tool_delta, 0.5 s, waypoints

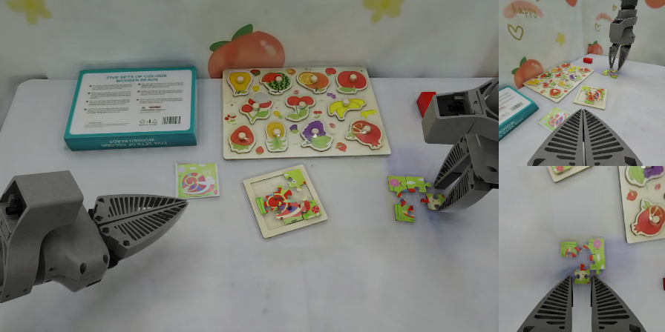R 319 555 309, 0 100 0, 9 0 100, 33. L -81 485 244, 72 48 51, 58 0 -82, 0. Camera 584, 2 84 54, 100 -3 0

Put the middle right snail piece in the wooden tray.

R502500513500500499501 L500500500500500500500
